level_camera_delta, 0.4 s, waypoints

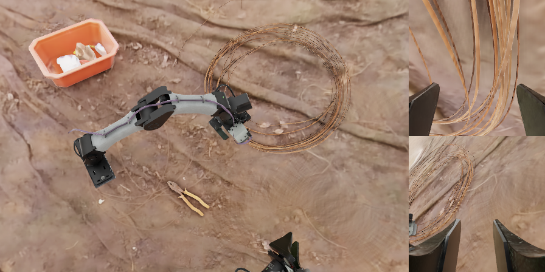R 273 1121 91, 73 2 68, 55 57 -61, 36. L 95 1327 597, 25 96 10, -76 25 -60, 86. Camera 1381, 0 93 36, 100 0 0

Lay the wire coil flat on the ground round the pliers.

R500500500500500500499 L498531497499501502501
